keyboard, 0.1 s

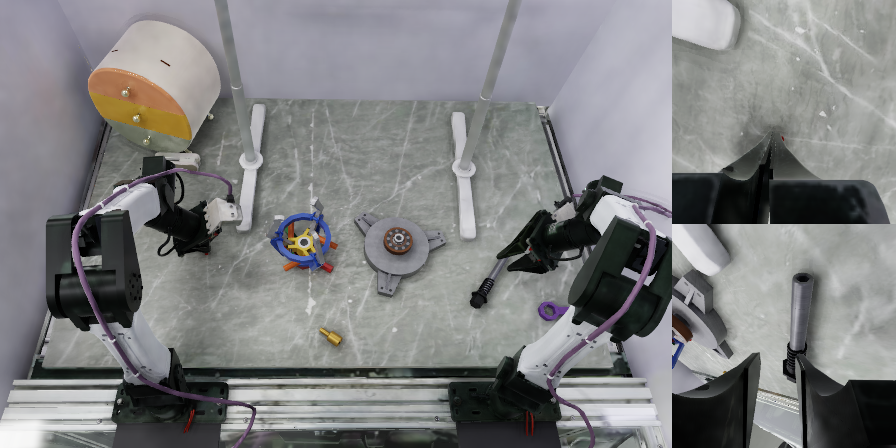R 390 893 451, -43 87 25, 68 49 -54, 29. L -240 929 486, 50 85 16, 26 2 -96, 0. Camera 954, 3 86 51, 100 -4 0

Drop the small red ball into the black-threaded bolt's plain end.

L> f2 s2
